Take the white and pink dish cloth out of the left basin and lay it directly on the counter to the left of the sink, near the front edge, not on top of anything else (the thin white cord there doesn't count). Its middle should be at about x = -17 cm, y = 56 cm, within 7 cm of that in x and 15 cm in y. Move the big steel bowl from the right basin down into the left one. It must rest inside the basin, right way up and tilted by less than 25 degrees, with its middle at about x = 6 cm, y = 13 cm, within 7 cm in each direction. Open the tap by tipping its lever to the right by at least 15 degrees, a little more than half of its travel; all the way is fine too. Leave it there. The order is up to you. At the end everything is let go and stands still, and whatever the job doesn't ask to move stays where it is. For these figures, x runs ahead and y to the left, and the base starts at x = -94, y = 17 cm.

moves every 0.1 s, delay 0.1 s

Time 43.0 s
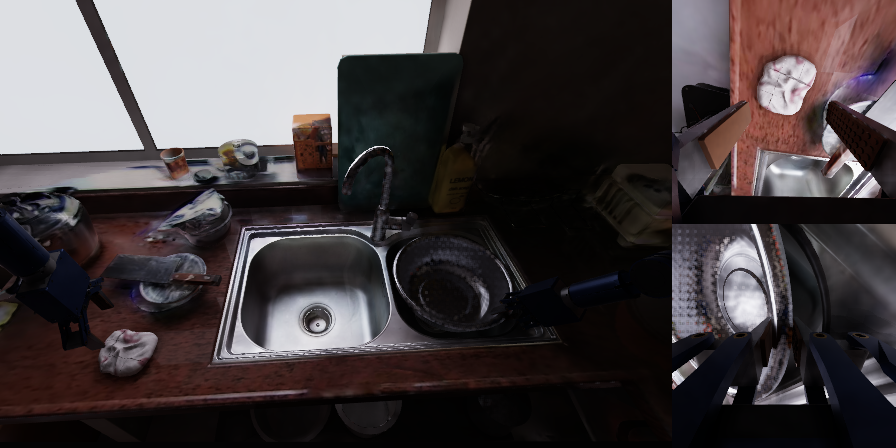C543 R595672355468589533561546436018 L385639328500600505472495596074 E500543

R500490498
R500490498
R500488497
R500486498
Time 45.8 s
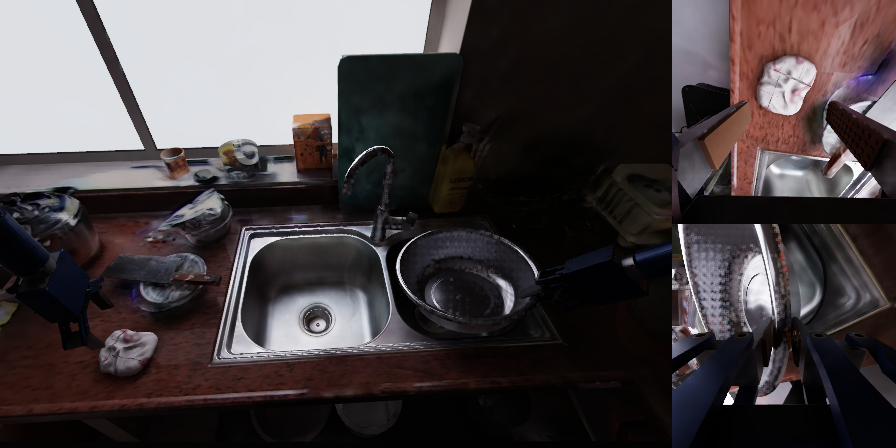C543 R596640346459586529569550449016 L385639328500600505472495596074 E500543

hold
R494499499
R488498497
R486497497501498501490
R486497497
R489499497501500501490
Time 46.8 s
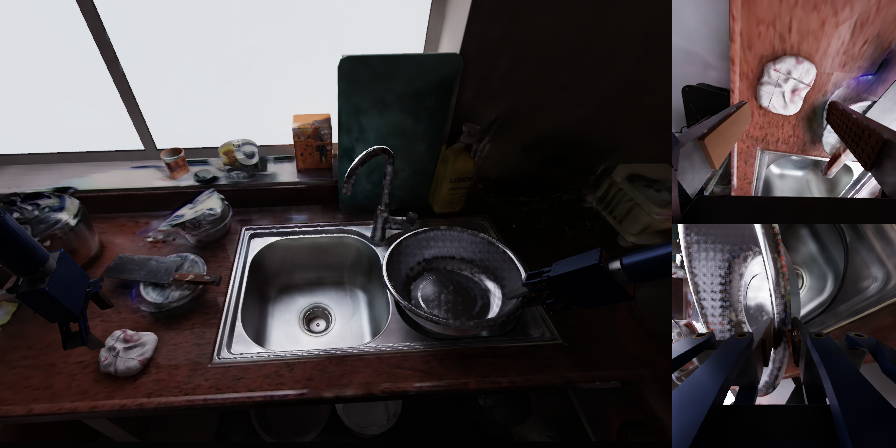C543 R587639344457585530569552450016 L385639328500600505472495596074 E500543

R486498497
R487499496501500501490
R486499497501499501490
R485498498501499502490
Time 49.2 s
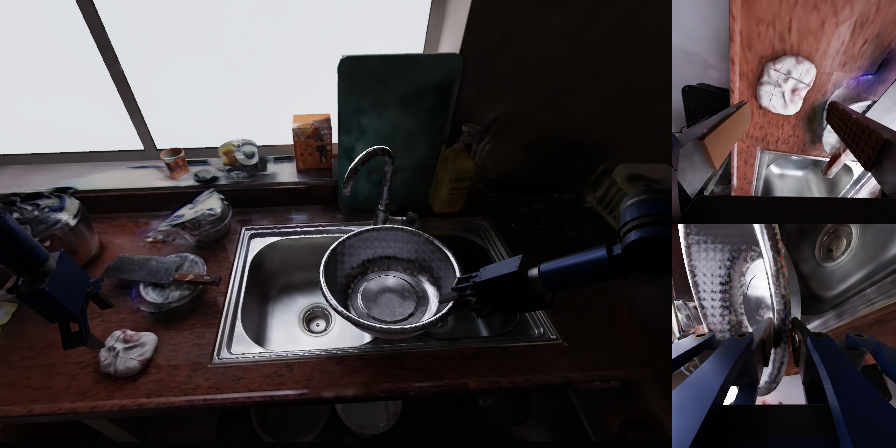C543 R551637341453582532568557453016 L385639328500600505472495596074 E500543

R485500502
R484500502
R484501501
R485501501
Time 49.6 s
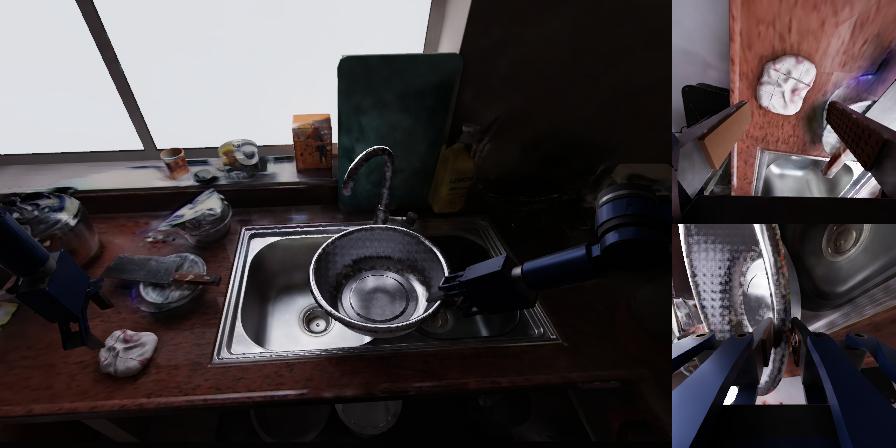C543 R545638342453582532568557453016 L385639328500600505472495596074 E500543

R485500501
R485500501
R485501502
R485502502
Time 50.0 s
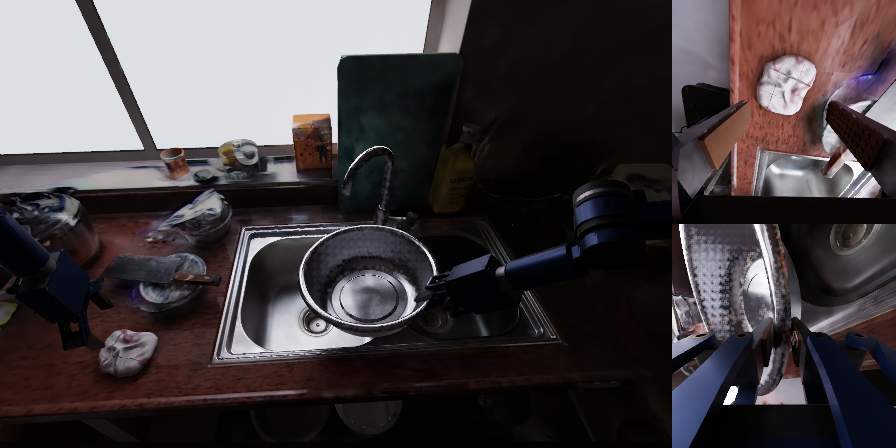C543 R540638343453582532568557454016 L385639328500600505472495596074 E500543

R485502502
R485502503
R485503503
R486503502
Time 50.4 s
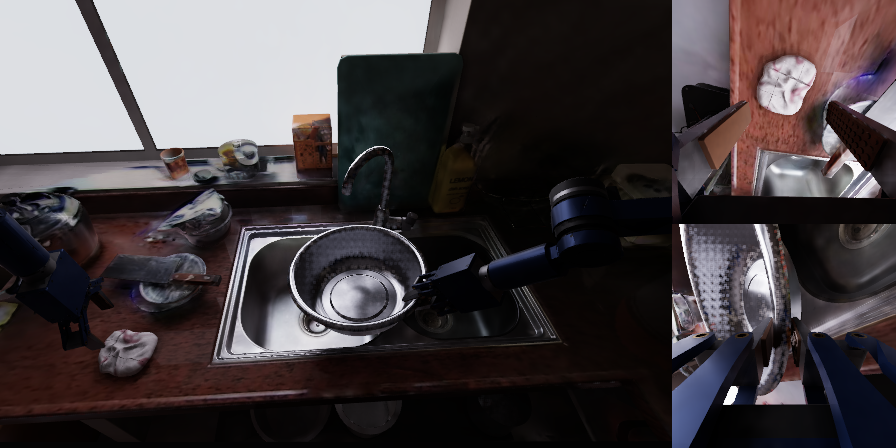C543 R534639344453582532568557454016 L385639328500600505472495596074 E500543

R486504503
R486505504
R487505504
R487505504
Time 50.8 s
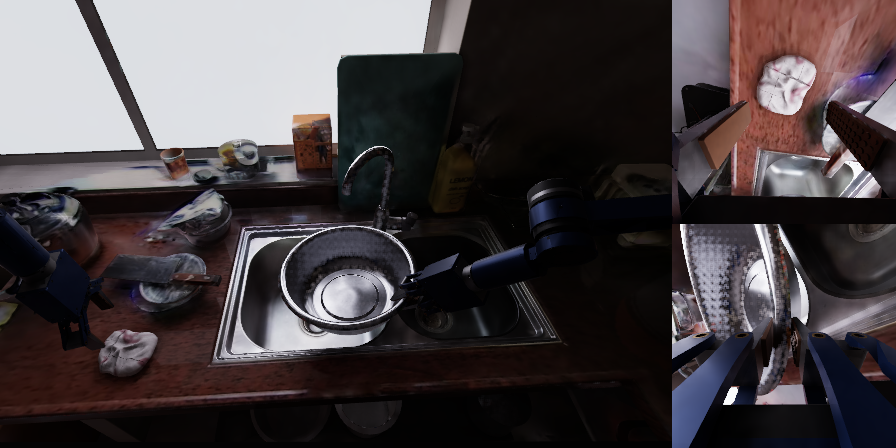C543 R528641345453582532568557454016 L385639328500600505472495596074 E500543

R487505504
R488506505
R488507506
R488507505
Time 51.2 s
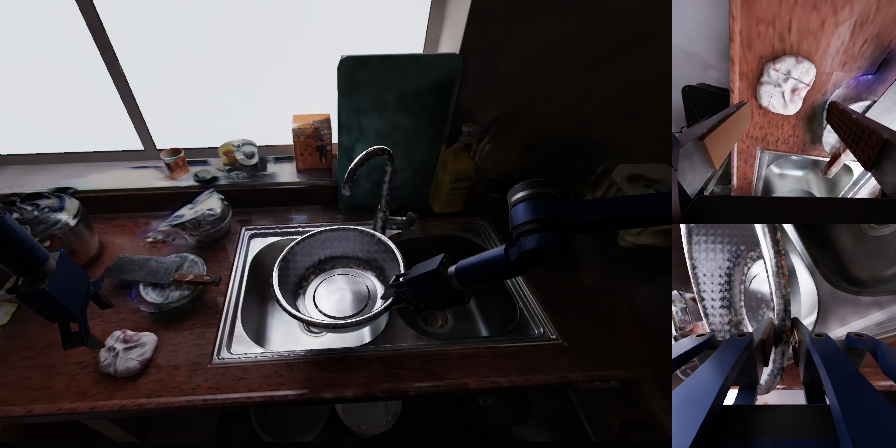C543 R523643348453582532568557454016 L385639328500600505472495596074 E500543

R489507505
R489507506
R489508506
R490509506
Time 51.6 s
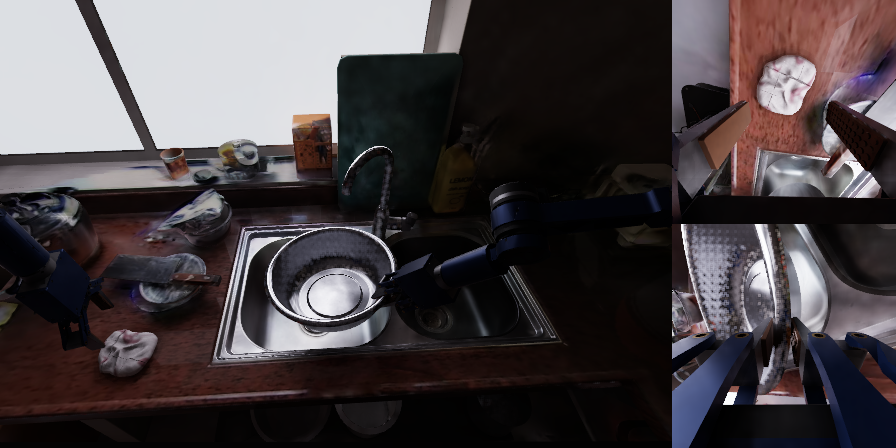C543 R519646350453582532568557454016 L385639328500600505472495596074 E500543

R491509506
R490509506
R490509506
R491510505
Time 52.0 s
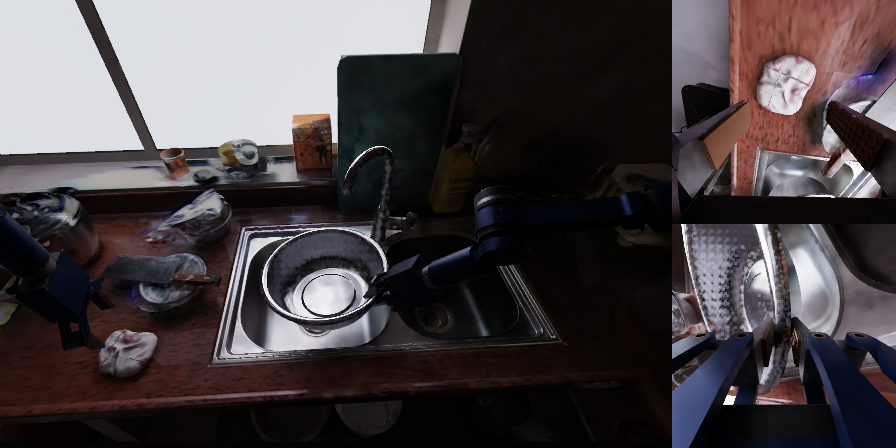C543 R515650353453582532568557454016 L385639328500600505472495596074 E500543

R492511504
R493511504
R493511505
R493511505
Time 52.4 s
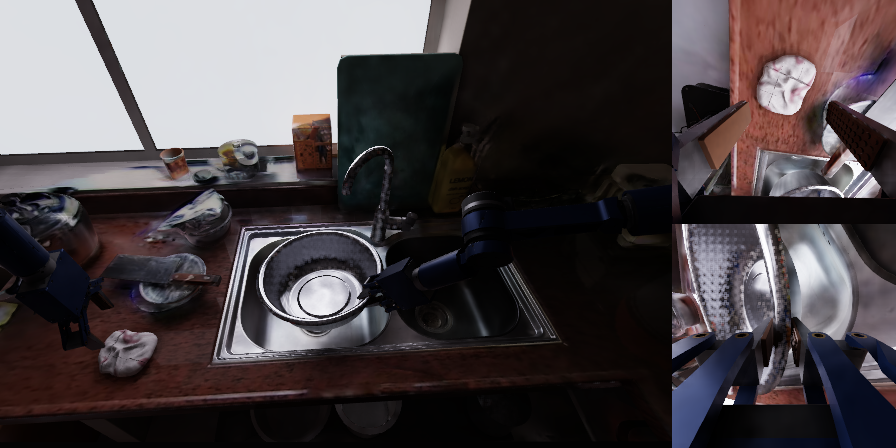C543 R512655355453582532568557454016 L385639328500600505472495596074 E500543

R494512503
R495514502499500499490
R496514502499500498490
R496513502499500498490
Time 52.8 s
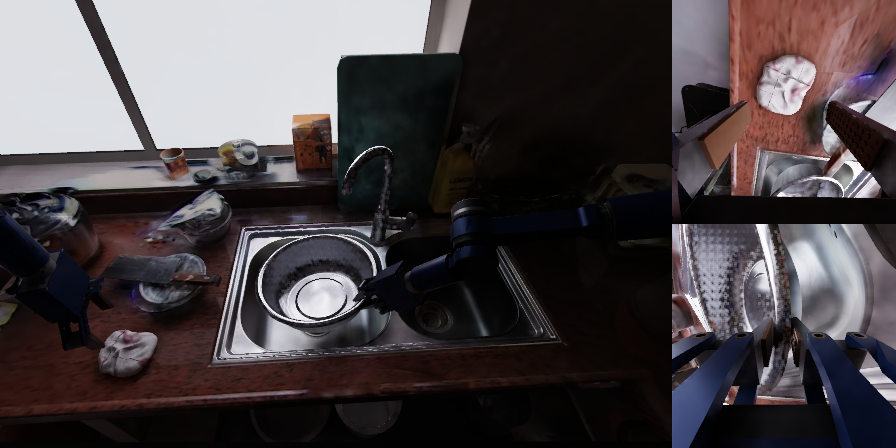C543 R510660357454583532568556453016 L385639328500600505472495596074 E500543

R496513502498500498490
R497514501
R498514500499500498490
R499514500
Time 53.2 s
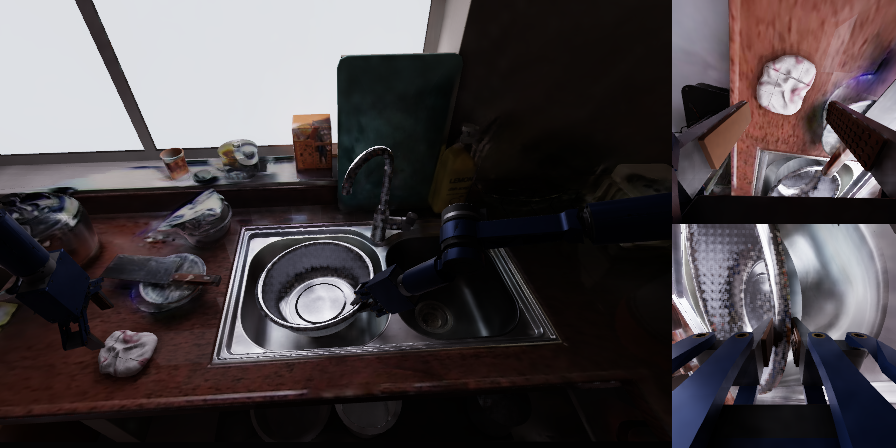C543 R509666358456584530570554452016 L385639328500600505472495596074 E500543

R498514500499500499490
R499515499498500498490
R499514499
R499514500499500498490
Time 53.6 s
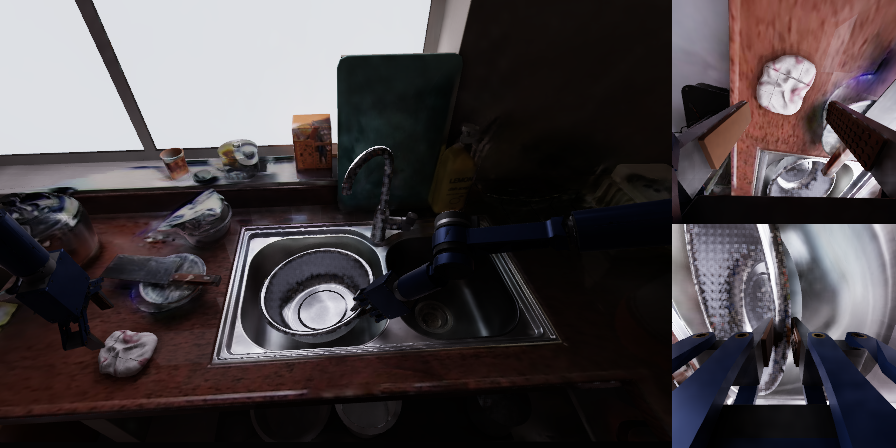C543 R509672358458586529571551451016 L385639328500600505472495596074 E500543

R499515500
R498514499499499499490
R499514499498499498490
R499514500498500497490
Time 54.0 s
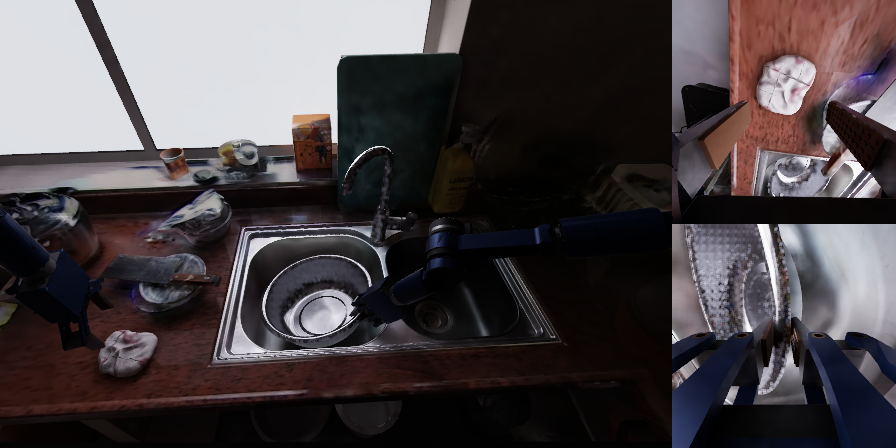C543 R509678358460588527573548451016 L385639328500600505472495596074 E500543

R499514500498500497490
R499514499498500497490
R499509500
R499508499498500497490
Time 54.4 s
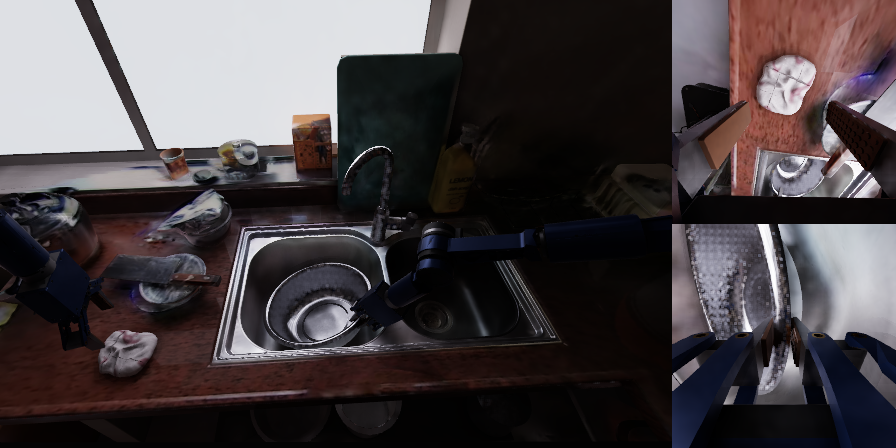C543 R509683358464590525574543449016 L385639328500600505472495596074 E500543

R500511500497500495490
R498510500497500496490
R498509500497500497490
R499509500497500497490
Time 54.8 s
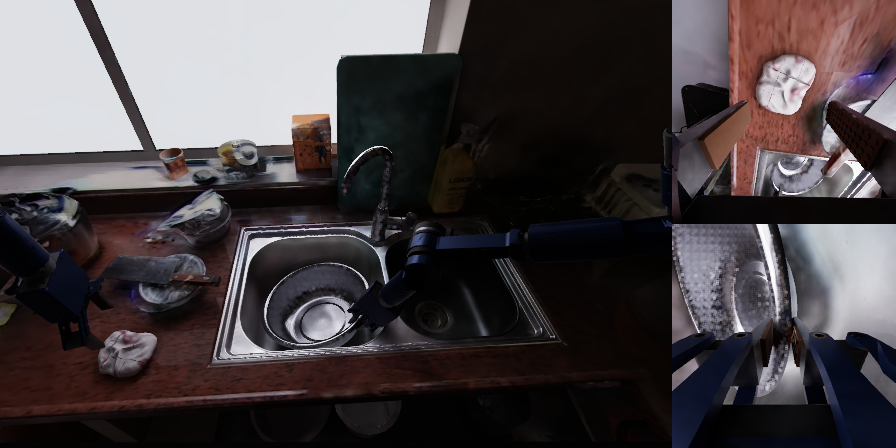C543 R508687358469593521577538448017 L385639328500600505472495596074 E500543

R499509499498500496490
R499508499498500497490
R499507499498500498490
R500506500498500497490
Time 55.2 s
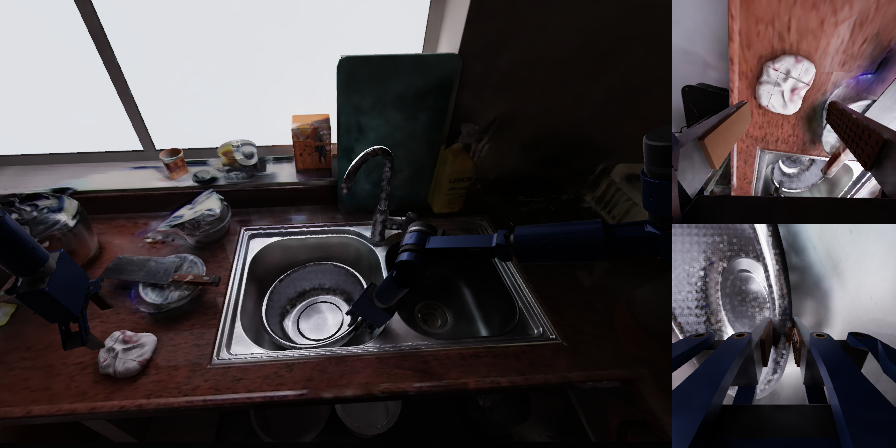C543 R508690358473595518578532447018 L385639328500600505472495596074 E500543

R499506500499500497490
R498505500499500498490
R499504500
R500504500499500498490
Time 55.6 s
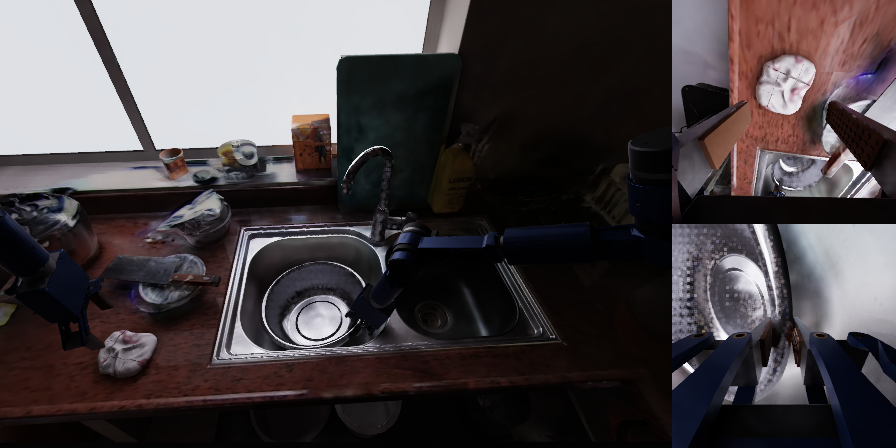C543 R508693358477596516579528446018 L385639328500600505472495596074 E500543

R500504500
R499503500499500499490
R500503499
R500503500499500499490
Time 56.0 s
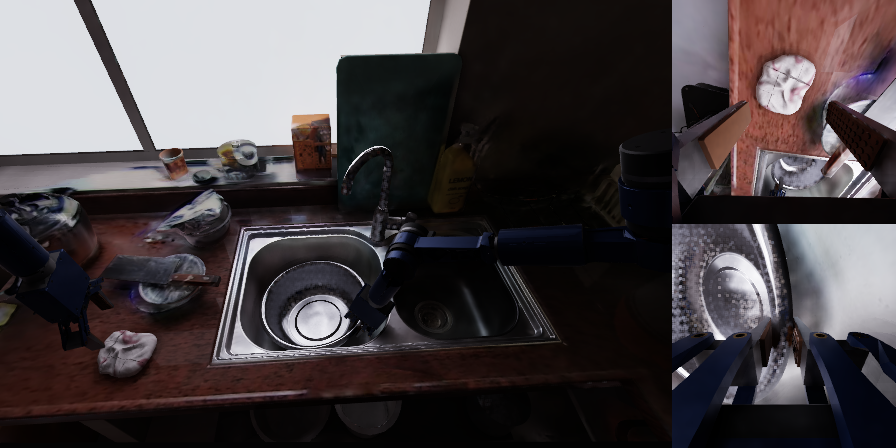C543 R508694358479597515580526446018 L385639328500600505472495596074 E500543

R500503500
R499502500499500499490
R499502500
R499502500499500499490
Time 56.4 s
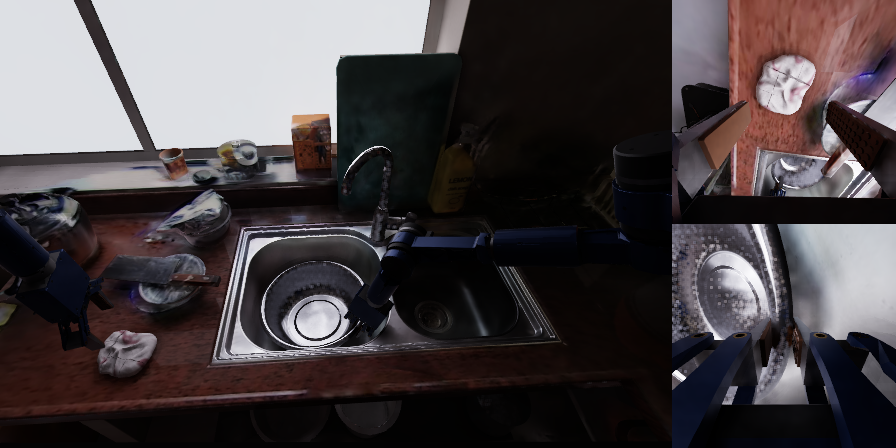C543 R508695358480597513581524446018 L385639328500600505472495596074 E500543

R500502500
R500502500500500499490
R500503500500500498490
R499503500
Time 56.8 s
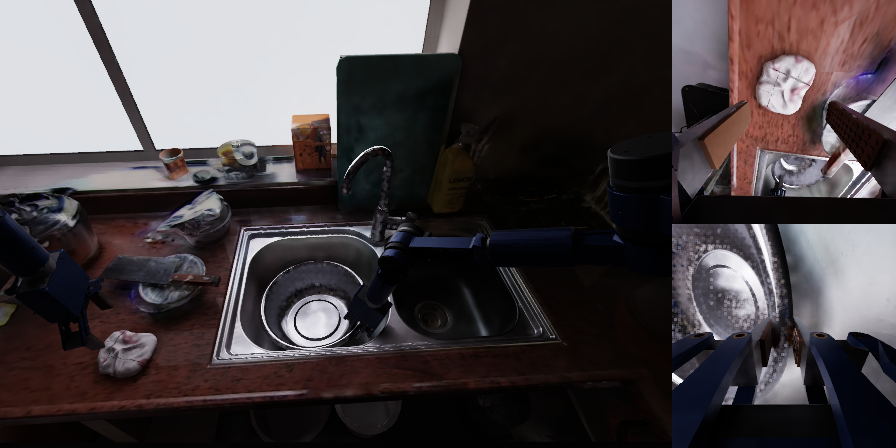C543 R508696358482598512581522446018 L385639328500600505472495596074 E500543

R499502500499500499490
R500502499
R500502500
hold
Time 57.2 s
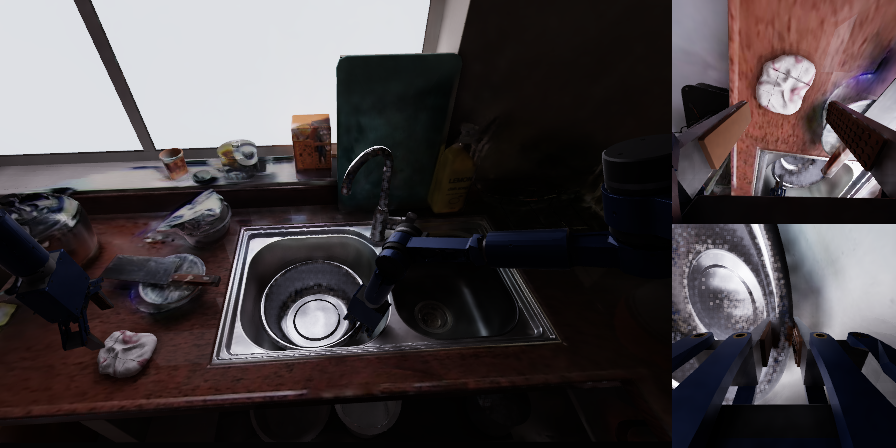C543 R508697358483598512581521445018 L385638328500600505472495596074 E500543

hold
hold
hold
R500500500500500500517
R499500500500500500517
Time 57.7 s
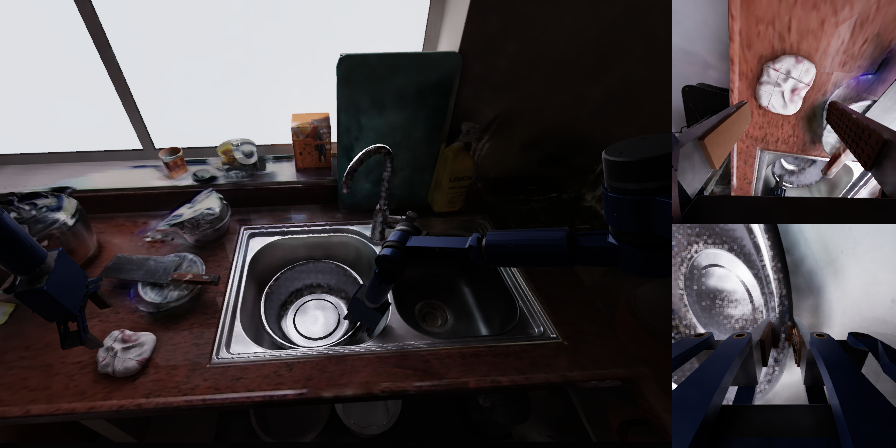C543 R509697358483598511581520445018 L385638328500600505472495596074 E500543

R500500500500500500515
hold
hold
hold
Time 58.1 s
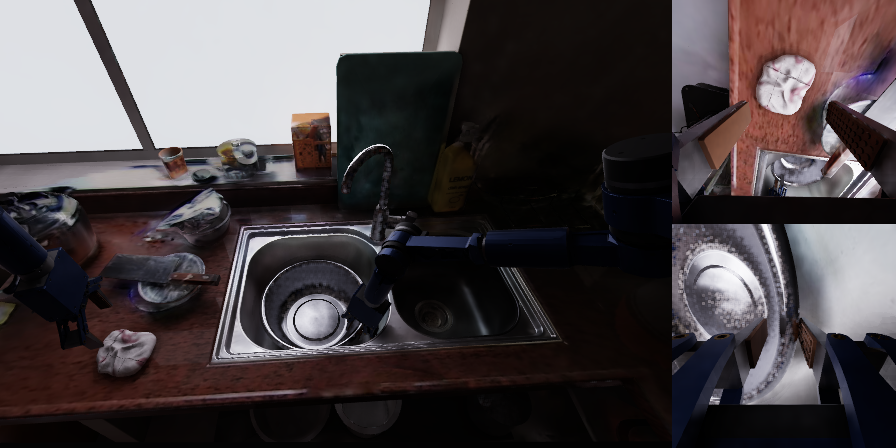C543 R509697358483598511581520445033 L385638328500600505472495596074 E500543

hold
R501495499
R502489499
R503486500
R503486499
R502490500
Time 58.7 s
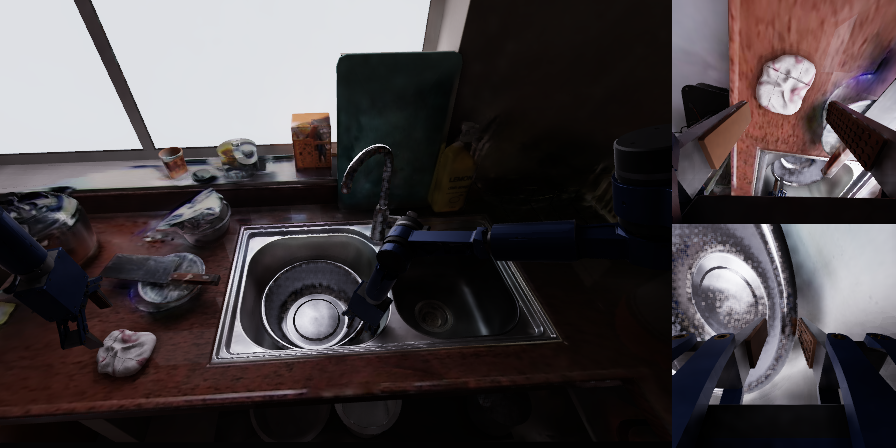C543 R509692357483598511581520445033 L385637328500600505472495596074 E500543

R502490500
R502487499
R502486500
R502486500
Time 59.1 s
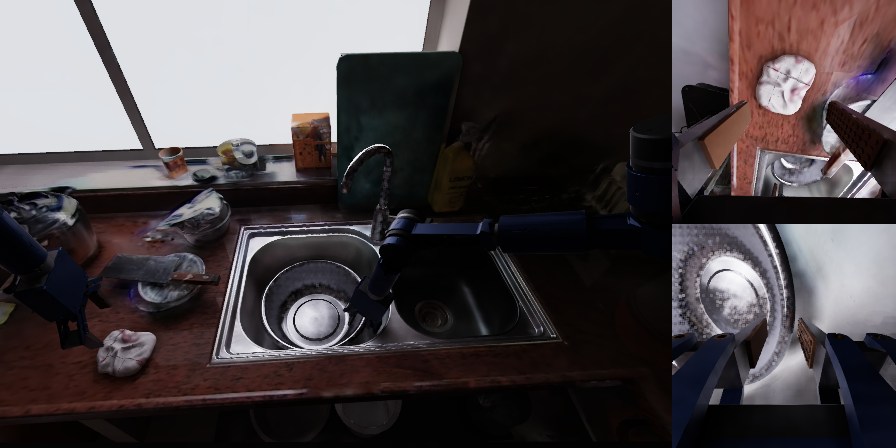C543 R510687357483598511581520445033 L385637328500600505472495596074 E500543

R502487499
R502487500500500501506
R501486501501500501506
R501486501502501502500
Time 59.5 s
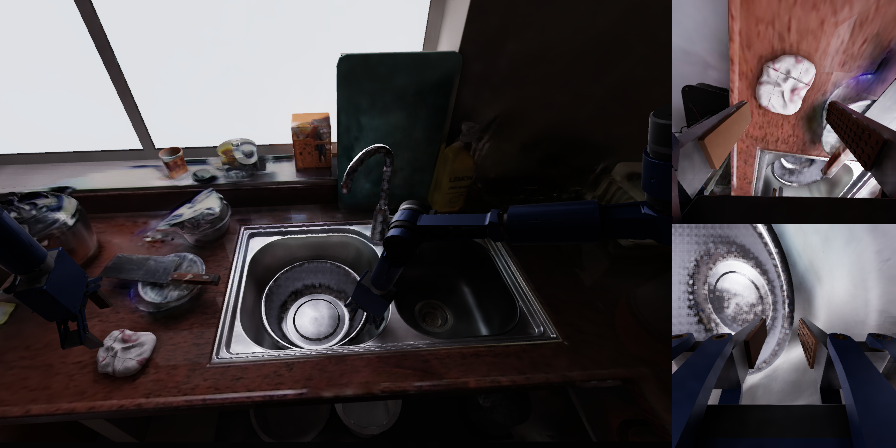C543 R510681356482598511581521445036 L385637328500600505472495596074 E500543

R501486500
R502487501501500502500
R500486501502500502506
R500486501502500502506
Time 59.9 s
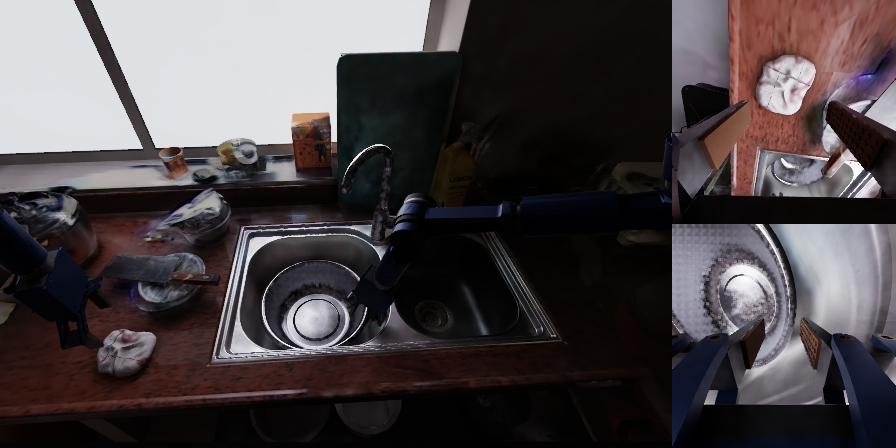C543 R511676356480597513580524445038 L385637328500600505472495596074 E500543

R500486501502500502505
R501486501502500502500
R500487500501500502500
R500487501501500502506
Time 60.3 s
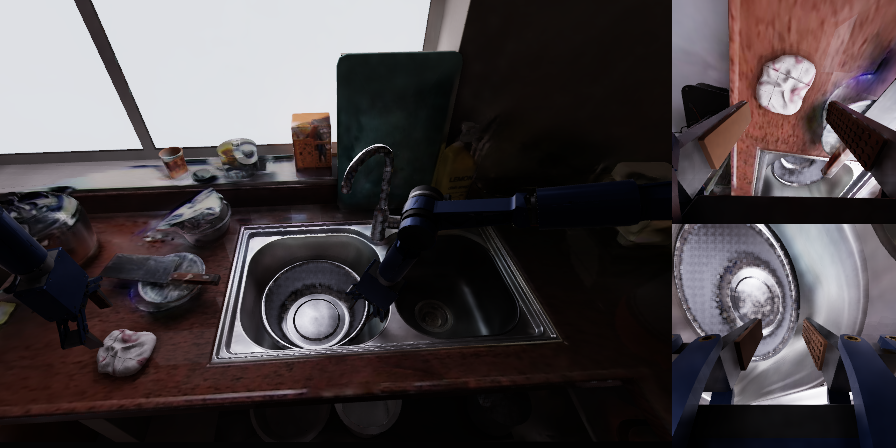C543 R511670356477596516579528446043 L385637328500600505472495596074 E500543

R500486501502500503506
R501486501502500503505
R501486501
R500489501501500501500
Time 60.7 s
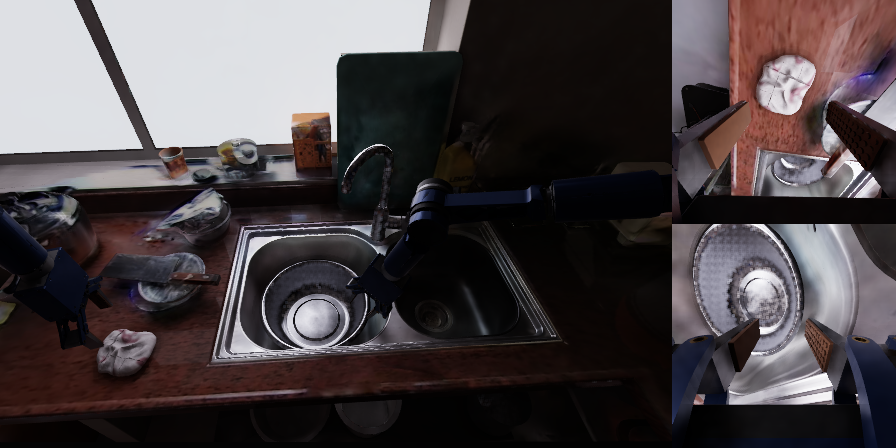C543 R510664356473595518578532447048 L385637328500600505472495596074 E500543

R500495501
hold
hold
hold
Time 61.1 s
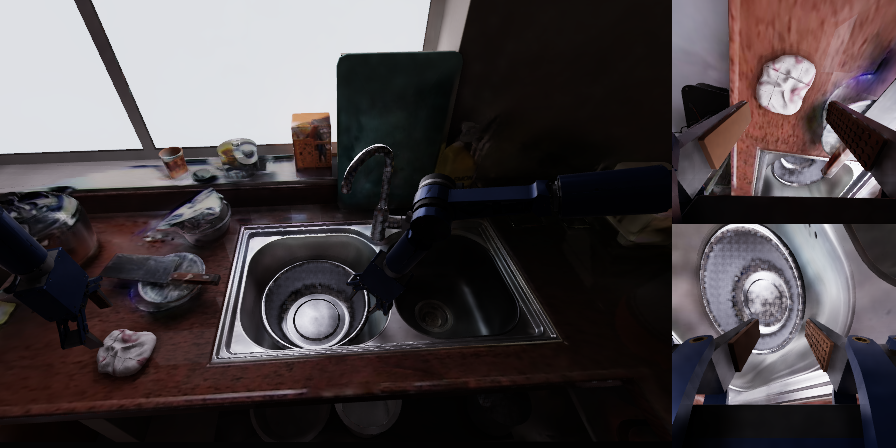C543 R511662356473594519578533447048 L385637328500600505472495596074 E500543

R510495513505496496500
R536479548517488486500
R563454584528481474500
R575429601532480467500
R569419591528484469500
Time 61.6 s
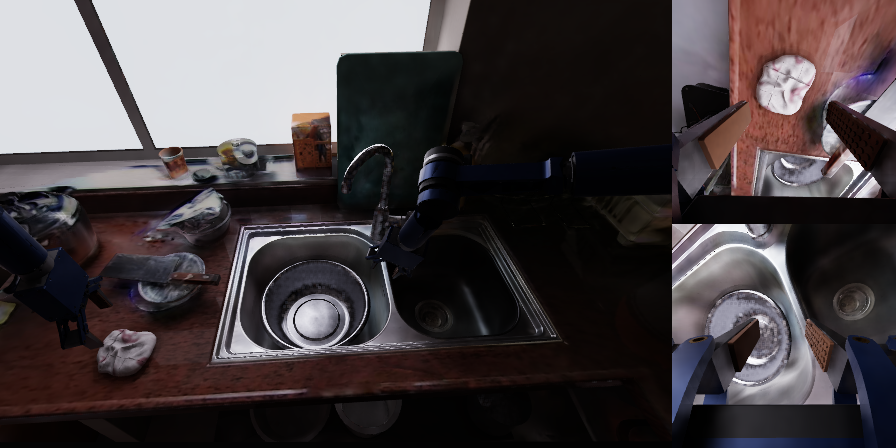C543 R530648381493590542594520474048 L385637328500600505472495596074 E500543

R546438558518491479500
R519473523507498492500
R503496504
hold
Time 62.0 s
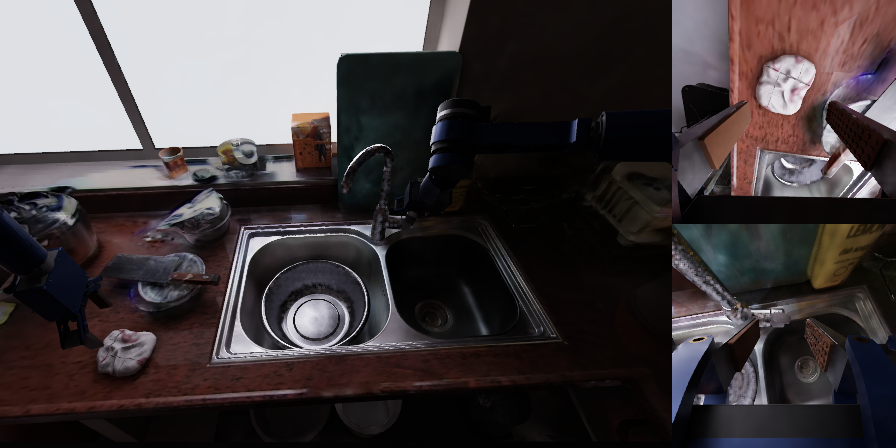C543 R546628402508579561599500487048 L385637328500600505472495596074 E500543

hold
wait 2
R501505503
R501510507
R502512508
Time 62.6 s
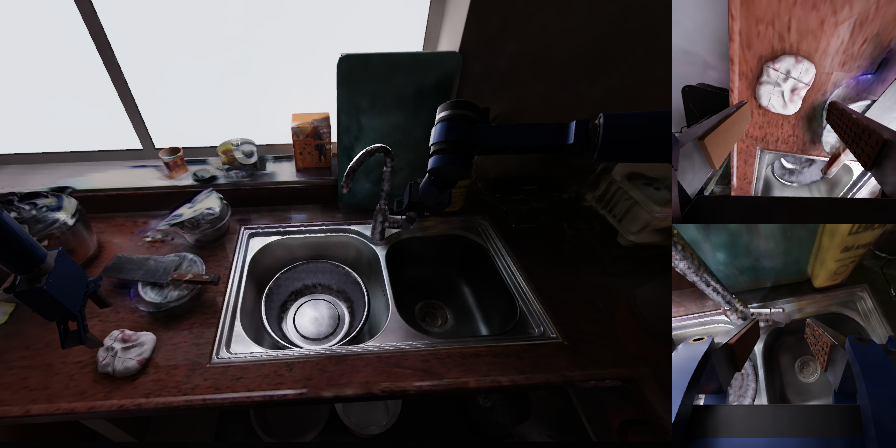C543 R546629402508579561599500487048 L385637328500600505472495596074 E500543

R501512508
R501509505
R501509505
R501510508
